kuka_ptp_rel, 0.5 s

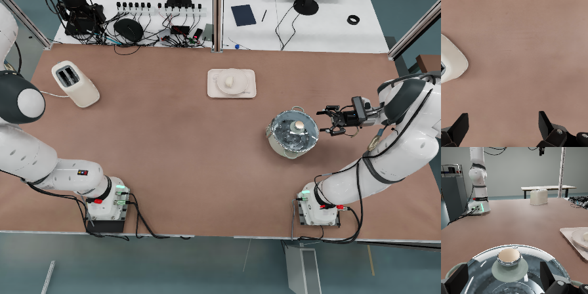R joints 20 9 -57 -146 54 79 -160, 321 -493 226, -2 97 -23, 100 1 -2, 89. L joints -2 4 -3 -84 2 84 -3, 555 500 484, -5 2 -100, -1 -100 -2, 88. Camera -170 -21 1092, 37 -1 -93, 2 -100 2

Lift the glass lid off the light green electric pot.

R: PTP_REL {A1 -1.80, A2 0.75, A3 2.75, A4 -1.13, A5 1.05, A6 1.41, A7 -1.35}
